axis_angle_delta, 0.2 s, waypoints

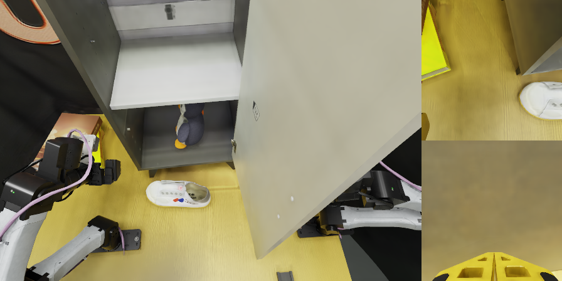R 22 -156 301, 5 95 -31, 100 -6 -1, 0. L 156 348 295, 64 -7 -76, -10 -100 1, 93. Camera -194 27 927, 55 -2 -84, -6 -100 -2

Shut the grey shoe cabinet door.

right position: 0.0 0.3 0.3; rotation: 0.83 -0.48 0.30 2.0; gripper: 0.0
left position: -0.8 0.7 -0.8; rotation: 0.09 1.00 -0.01 3.9; gripper: 9.4
